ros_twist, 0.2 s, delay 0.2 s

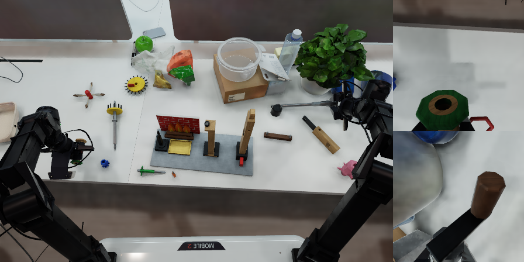R 504 -479 79, 67 11 -74, -73 -12 -68, 22. L 328 425 63, 1 1 -100, -1 100 1, 21. Camera -20 -14 863, 48 3 -88, -2 -100 -4

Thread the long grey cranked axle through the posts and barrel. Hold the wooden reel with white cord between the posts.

right_twist: {linear: {x: 0.002, y: 0.001, z: 0.000}, angular: {x: 0.00, y: -0.02, z: 0.00}}
right_gripper: {position: 0.001}
left_twist: {linear: {x: -0.009, y: 0.005, z: 0.000}, angular: {x: 0.00, y: 0.06, z: 0.01}}
left_gripper: {position: 0.000}
